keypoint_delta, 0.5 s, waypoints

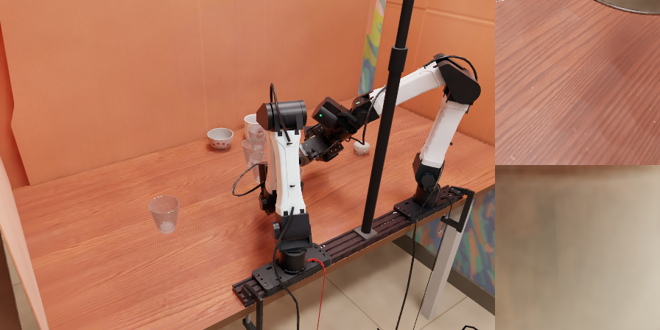R 209 654 1179, -41 70 58, -53 -70 48, 66. L 129 745 1105, 37 34 86, 92 0 -40, 71. Camera 782, 0 52 85, 100 0 0

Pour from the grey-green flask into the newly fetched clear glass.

R494484497488490513499493501 L499503498491504504501503496
